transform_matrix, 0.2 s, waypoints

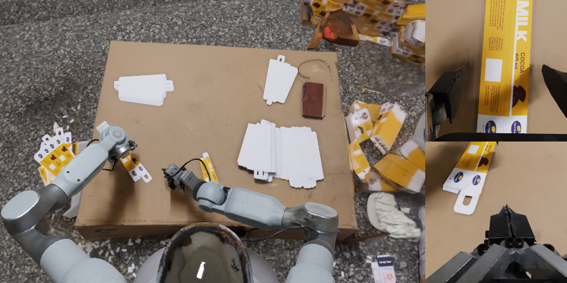R 442 189 67, 47 66 -59, 81 -58 -1, 0. L 510 359 22, 13 11 -98, 67 -74 1, 71. Camera 70 0 1389, 35 0 -94, 3 -100 1
right matrix: 0.352 0.811 0.467 0.442 0.478 -0.584 0.655 0.189 0.805 -0.007 -0.594 0.067; gripper: 0.000
left matrix: 0.733 0.667 0.134 0.510 0.658 -0.745 0.113 0.359 0.175 0.005 -0.985 0.022; gripper: 0.071

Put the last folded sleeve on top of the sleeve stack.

right matrix: 0.349 0.812 0.469 0.443 0.476 -0.584 0.657 0.189 0.807 -0.006 -0.590 0.068
left matrix: 0.733 0.666 0.139 0.510 0.657 -0.746 0.111 0.359 0.178 0.010 -0.984 0.022; gripper: 0.072
